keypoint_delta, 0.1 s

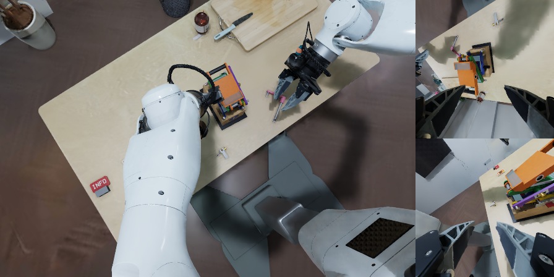R 218 701 227, -51 62 -60, -34 50 80, 40. L -17 665 220, 21 89 41, -90 34 -27, 77. Camera 903, 0 99 17, 100 0 0

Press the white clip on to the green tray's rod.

R483500485522520503510510503 L455507473525495526528469511
